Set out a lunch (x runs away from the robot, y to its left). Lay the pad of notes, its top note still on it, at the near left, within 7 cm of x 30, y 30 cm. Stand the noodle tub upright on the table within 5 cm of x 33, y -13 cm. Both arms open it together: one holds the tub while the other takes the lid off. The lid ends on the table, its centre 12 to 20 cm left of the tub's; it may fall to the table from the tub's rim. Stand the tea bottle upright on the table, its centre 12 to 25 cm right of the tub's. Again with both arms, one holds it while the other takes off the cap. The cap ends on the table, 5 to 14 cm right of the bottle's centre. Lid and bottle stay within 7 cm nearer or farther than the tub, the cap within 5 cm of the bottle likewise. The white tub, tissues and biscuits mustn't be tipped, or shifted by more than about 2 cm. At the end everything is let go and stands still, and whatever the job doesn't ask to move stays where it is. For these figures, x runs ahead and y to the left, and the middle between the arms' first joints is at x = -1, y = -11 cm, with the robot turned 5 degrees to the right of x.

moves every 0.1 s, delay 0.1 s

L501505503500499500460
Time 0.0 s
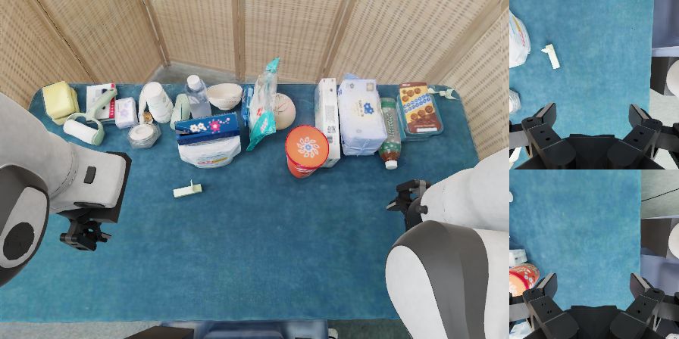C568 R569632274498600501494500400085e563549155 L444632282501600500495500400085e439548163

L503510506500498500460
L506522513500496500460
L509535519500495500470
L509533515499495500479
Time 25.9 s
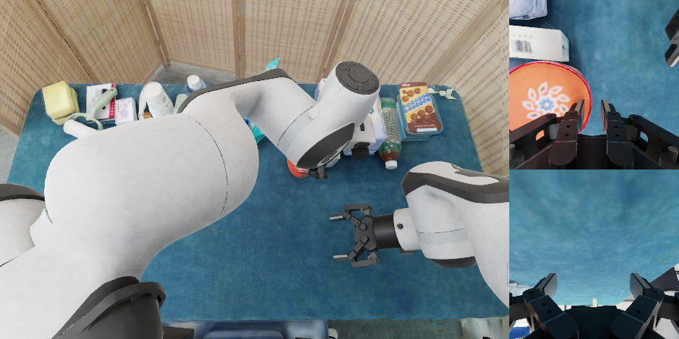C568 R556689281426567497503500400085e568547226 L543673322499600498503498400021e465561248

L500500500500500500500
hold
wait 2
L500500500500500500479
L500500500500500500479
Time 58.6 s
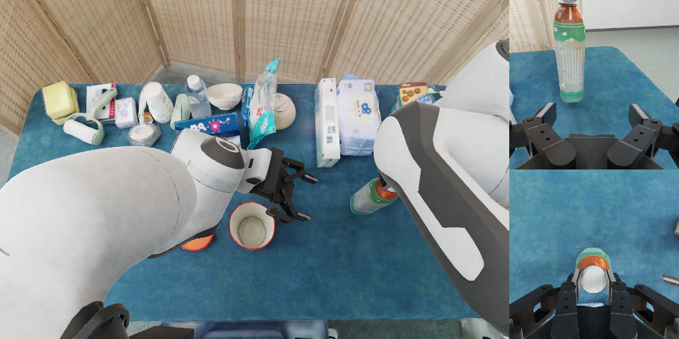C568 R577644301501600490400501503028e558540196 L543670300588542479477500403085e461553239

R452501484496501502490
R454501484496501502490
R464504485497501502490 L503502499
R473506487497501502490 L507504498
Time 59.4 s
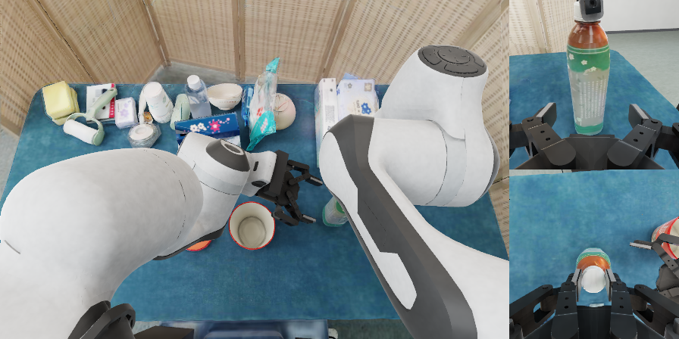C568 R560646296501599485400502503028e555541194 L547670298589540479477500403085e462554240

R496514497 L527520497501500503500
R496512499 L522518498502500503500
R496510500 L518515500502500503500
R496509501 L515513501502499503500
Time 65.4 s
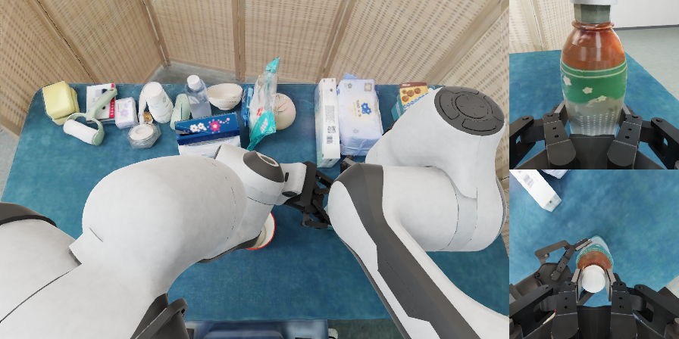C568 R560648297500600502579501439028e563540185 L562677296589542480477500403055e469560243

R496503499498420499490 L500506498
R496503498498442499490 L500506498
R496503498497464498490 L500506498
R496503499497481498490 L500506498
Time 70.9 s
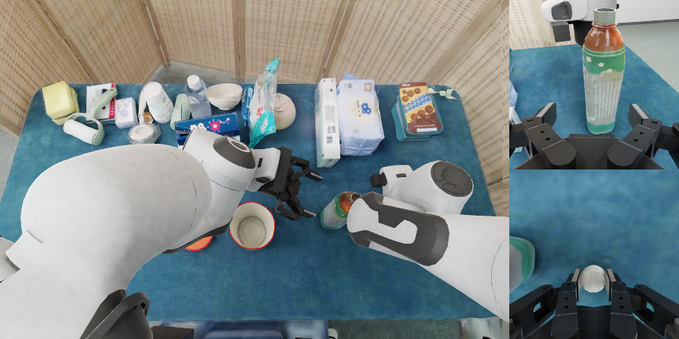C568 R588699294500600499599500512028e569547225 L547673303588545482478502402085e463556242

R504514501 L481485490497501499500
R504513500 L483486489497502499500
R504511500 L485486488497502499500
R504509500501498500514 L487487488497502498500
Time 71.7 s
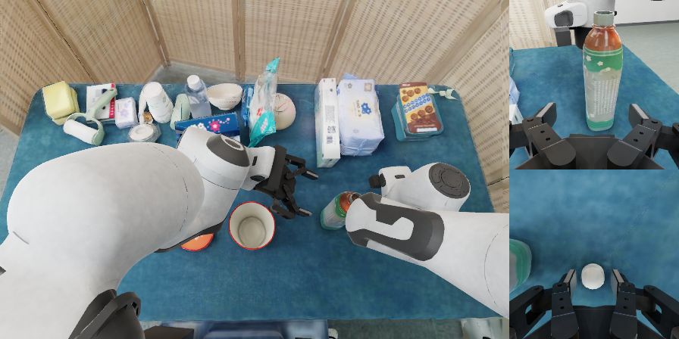C568 R588701294500600500599500513042e569548227 L545672303588544481478502402085e462555241

R503507499 L489488489498501499500
R503507499 L489488489498501499500
R503507499 L489489489497501499500
R503507499 L489489489497501499500
R504507499 L490490490
R504507500 L492491491
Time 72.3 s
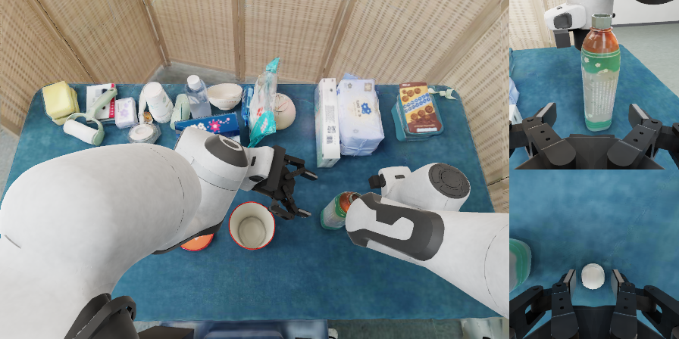C568 R588701294500600499599500513043e569548228 L544671302588544481479501402085e461554240

R503505500 L493492492
R502504501 L494493494
R501503501 L496495496
R501502501 L498498498
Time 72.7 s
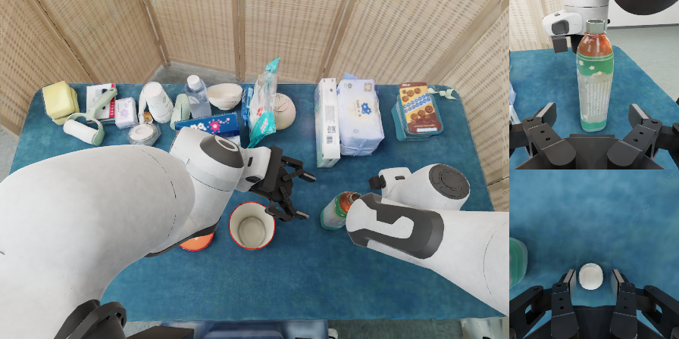C568 R589702294500600499599500514043e570549228 L542670300588543480478500402085e460553239

R501502501
R501502501
R501502501 L501502501
R501502501 L501502501
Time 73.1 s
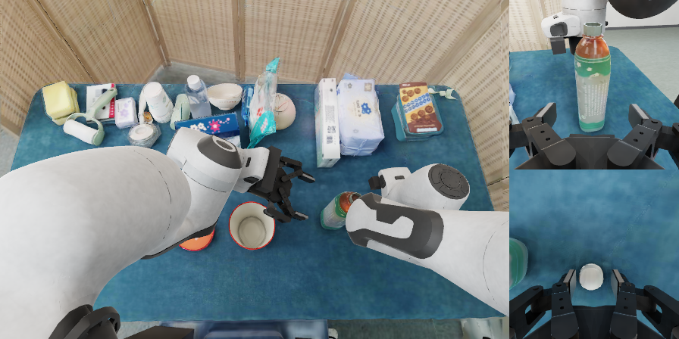C568 R589702294500600499599500514043e570549229 L542669300588543480478499403085e459553238

R501502500 L501502501
R501502500 L501502501
L501502501
L501502501
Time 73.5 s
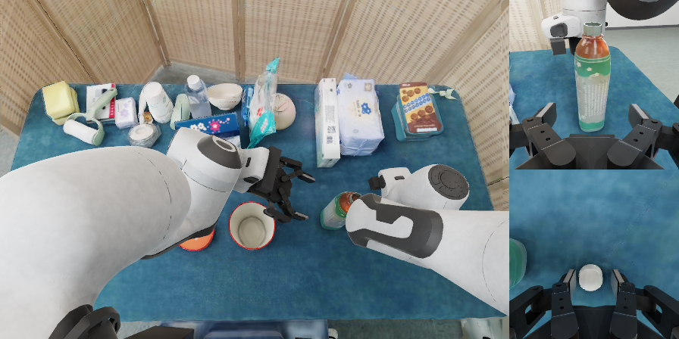C568 R589702294500600499599500514043e570549229 L542669300588543480478499403085e459553238

L501502501
L501502501
L501502501
L501502501
L501502501
L501501501
L501501501
L501501501
L501501501
L501501501
L501501501
L501501501
L501501501
L501501501
R500493500 L501500502
R500487500 L501500502
R503470500 L501500502
R505454499 L501500502
R510439496 L501500502
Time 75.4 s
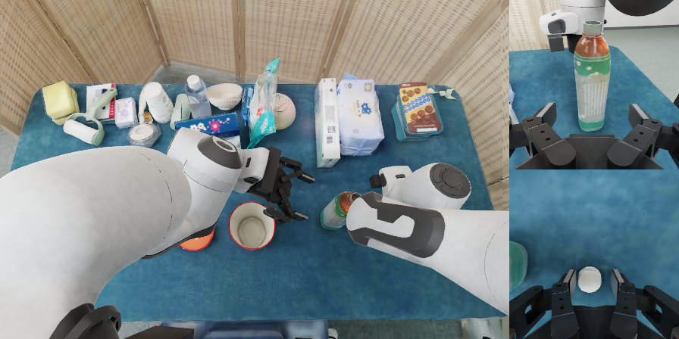C568 R589700295500600500599500515043e570548227 L542669300588543480478499403085e460553239

R514429494
R516428491
R517430490
R514444489498503499500
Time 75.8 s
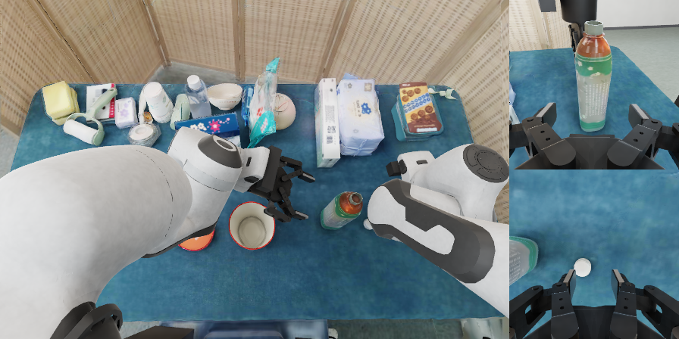C568 R593683297499600501599501516043e570543214 L542669300588543480478499403085e460553239

R511458488498503499500
R506475488498502499500
R503487488497502499500
R502494489497502499500
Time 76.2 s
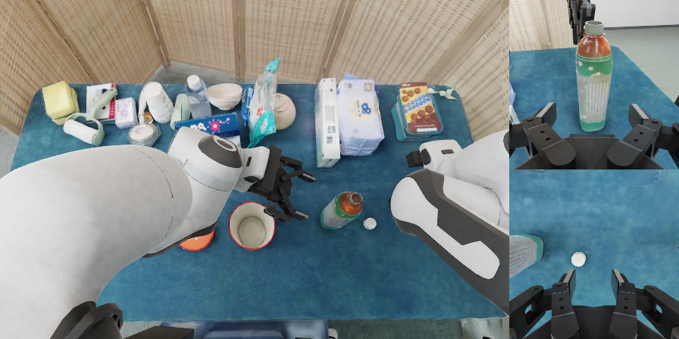C568 R596671297499600503599501515043e570541203 L542669300588543480478499403085e460553239

R501497489496502499500
R502497489497502499500
R502497490497502499500
R502497490497502499500
R502497490497502499500
R502497490497502499500
R502497490497502499500
R502497490497502499500
R501496492498501499500
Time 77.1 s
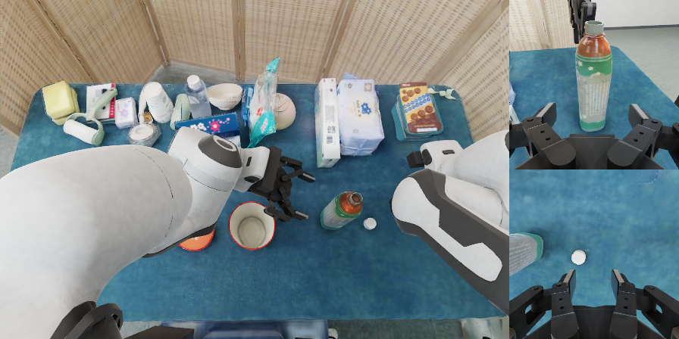C568 R596671296499600501599501515043e570541203 L542669300588543480478499403085e460553239

R500496494
R498496497
R497498497
R497499498
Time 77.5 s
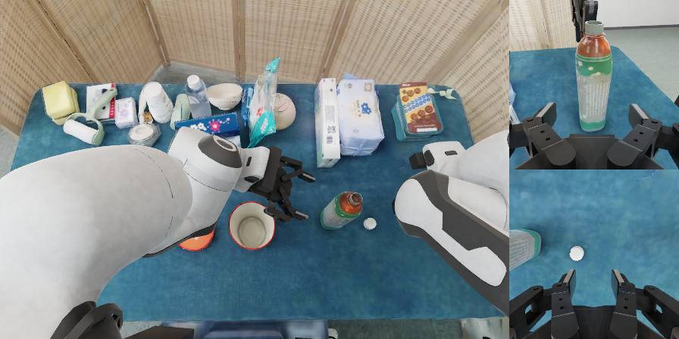C568 R597670295500600500599500514043e570541202 L542669300588543480478499403085e460553239

R497499498
R497499498
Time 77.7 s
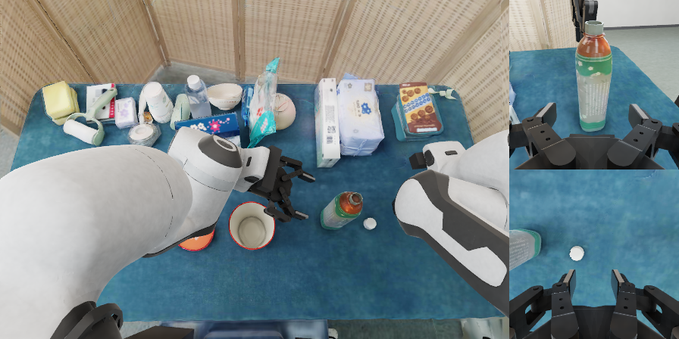C568 R597670295500600500599500514043e570541202 L542669300588543480478499403085e460553239

done
